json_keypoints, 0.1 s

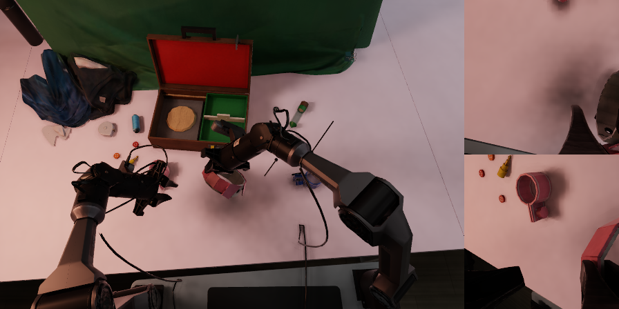R 317 110 128, -1 64 -77, -6 -77 -64, 9. L 262 222 131, 15 -50 -85, 75 -50 43, 31. Camera -2 56 903, 42 -1 -91, -7 -100 -2
{"right": {"points": [317.8, 33.4, 220.0, 318.1, 121.0, 136.8, 316.3, 98.9, 118.5]}, "left": {"points": [243.9, 281.3, 233.9, 281.5, 209.1, 142.2, 243.2, 234.5, 120.5]}}

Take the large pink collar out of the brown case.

{"right": {"points": [298.1, 42.8, 214.4, 303.8, 120.9, 122.8, 307.2, 102.8, 110.3]}, "left": {"points": [243.3, 280.5, 236.5, 281.1, 207.2, 145.5, 241.8, 232.8, 123.4]}}
